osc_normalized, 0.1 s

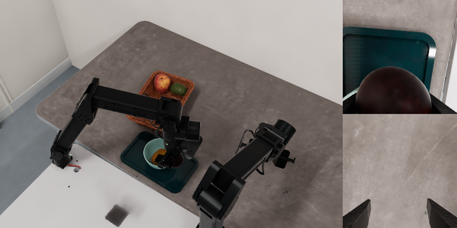R 347 -335 131, 45 9 -89, 18 -98 0, 52. L 177 -74 116, 3 -4 -100, -100 -5 -3, 62. Camera -364 -411 1154, 53 34 -78, 54 -84 0

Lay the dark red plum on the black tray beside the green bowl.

[0.000, 0.000, 0.000, 0.000, 0.000, 0.000, -0.21, -0.042, -0.023, -0.034, 0.010, 0.005, -0.029, 0.49]
